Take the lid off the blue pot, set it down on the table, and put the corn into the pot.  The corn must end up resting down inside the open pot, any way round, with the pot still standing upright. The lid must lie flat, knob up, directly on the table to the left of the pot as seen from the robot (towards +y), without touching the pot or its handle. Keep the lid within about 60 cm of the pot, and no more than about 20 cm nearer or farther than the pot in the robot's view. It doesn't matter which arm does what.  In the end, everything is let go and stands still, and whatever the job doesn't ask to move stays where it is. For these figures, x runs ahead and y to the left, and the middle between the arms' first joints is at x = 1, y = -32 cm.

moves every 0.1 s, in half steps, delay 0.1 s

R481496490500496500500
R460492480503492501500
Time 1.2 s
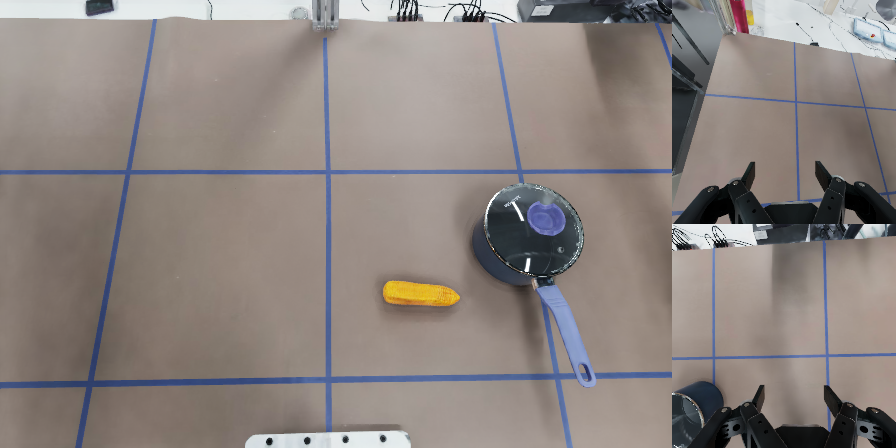C569 R669653358498600502600502500088 L277635298511595530599487504088

R421484462504484500500
R390478445505478502500
R359474429507468501500
R340470419510462502500
R327470410510456502500
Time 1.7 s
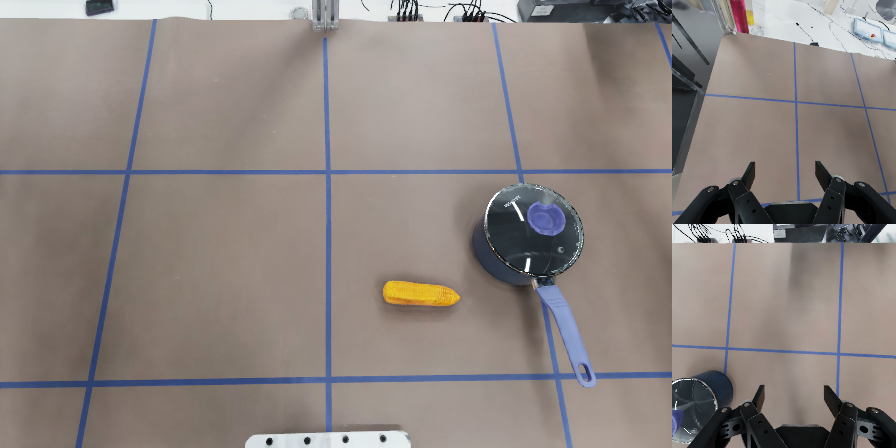C569 R657650352497600504600502509088 L277635298511595530599487504088

R319470408513454502500
R315474405513450502500
R312478404513450502500
R312484404513450502500
R312488404513450502500
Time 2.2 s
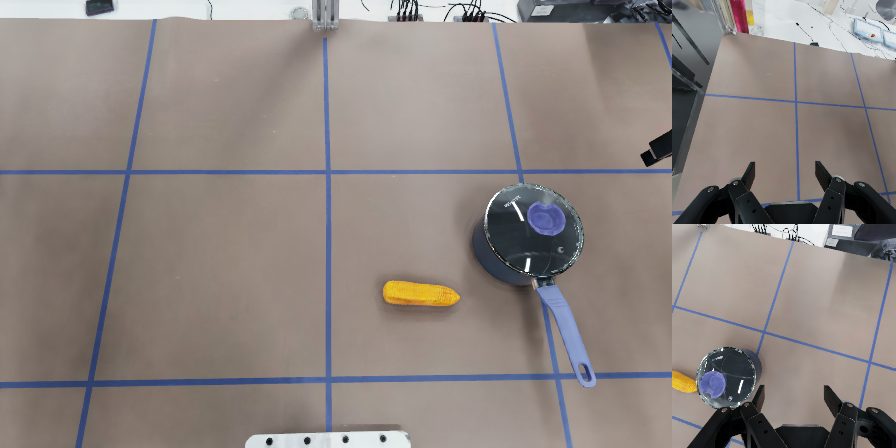C569 R633647340495600508595502530088 L277635298511595530599487504088

R319498408513454502500
R327508410511458503500
R349518423508466503500
R368526433506474503500
R399528449505482502500
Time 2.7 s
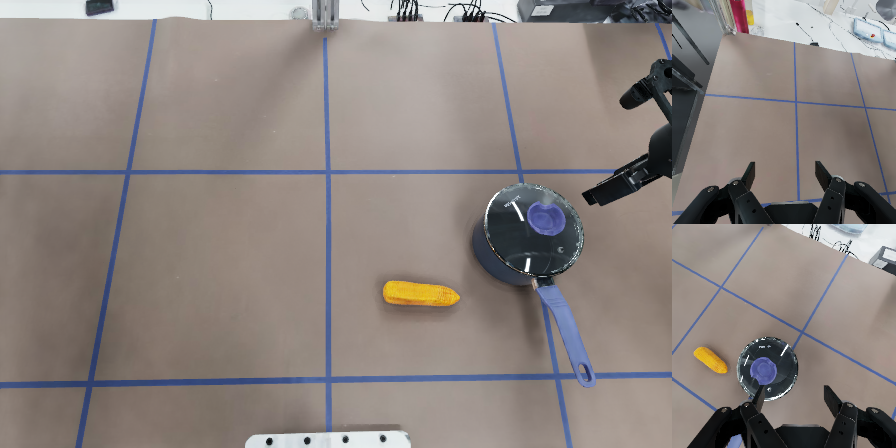C569 R604647325492599513584500554088 L277635298511595530599487504088

R424528463504490503500
R451520476503494501500
R470514486
R483506493
R489502497
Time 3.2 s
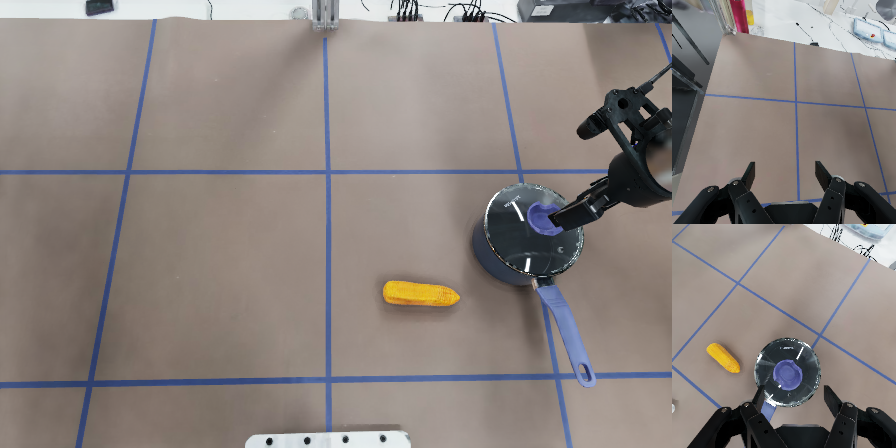C569 R593651320490599514581500559088 L277635298511595530599487504088

R493500499
R496498500
R496498500
hold
hold
